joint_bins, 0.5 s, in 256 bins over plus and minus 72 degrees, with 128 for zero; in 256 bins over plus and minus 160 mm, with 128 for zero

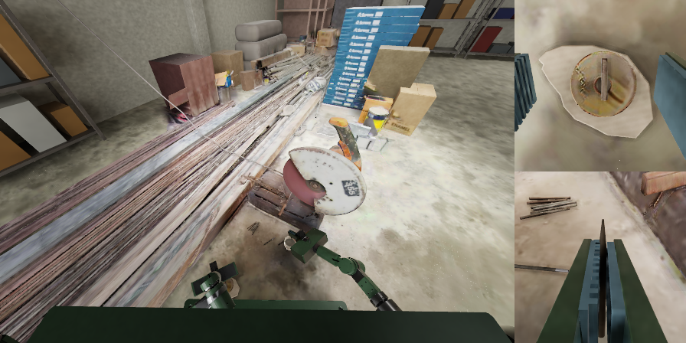R joints 98 -75 -117 -75 59 24 -47, 543 -134 120, 67 55 -50, 63 -78 -2, 4. L joints -74 -90 150 -111 34 99 -78, 356 188 126, 30 14 -94, 44 -90 0, 59. Torso joints 194. Base. Camera 141 -2 939, 72 3 -70, 2 -100 -3

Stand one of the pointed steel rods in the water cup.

133 130 116 139 145 116 118 0 128 128 128 128 128 128 128 178 128 128 128 128
